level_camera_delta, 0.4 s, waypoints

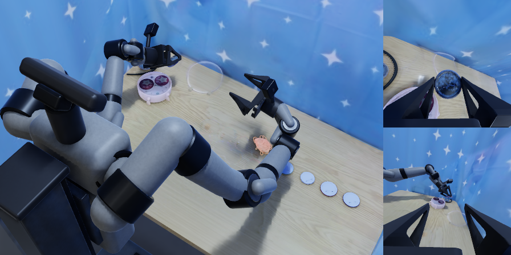R 145 971 934, -80 -16 58, 60 -24 76, 75. L -64 1059 1144, 72 53 45, 70 -59 -41, 57. Camera 1177, 0 78 62, 100 0 0

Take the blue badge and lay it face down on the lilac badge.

R498501500499499500500 L457516542506483533459
